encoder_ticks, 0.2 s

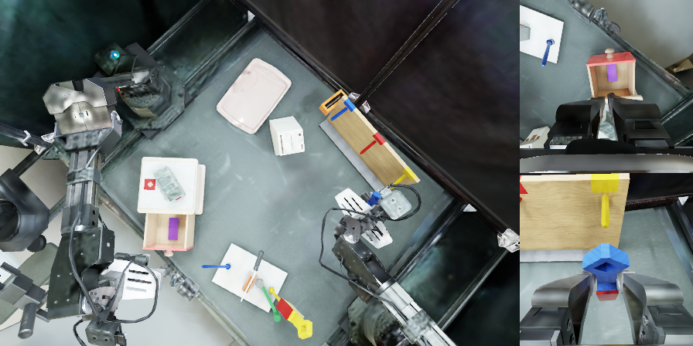R joints -10 -4 36 -50 66 115, 197 -199 143, 71 -9 -70, -14 -99 -1, 22. L joints -36 29 -44 2 111 17, -260 96 253, 11 5 -99, -59 81 -2, 2. Camera -29 -15 885, 11 10 -99, 69 -72 0
1932,1998,2462,1474,2799,3356,22,1637,2380,1543,2076,3313,2246,2

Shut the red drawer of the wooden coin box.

1932,1998,2462,1474,2799,3356,0,1619,2478,1420,2102,3375,2276,2
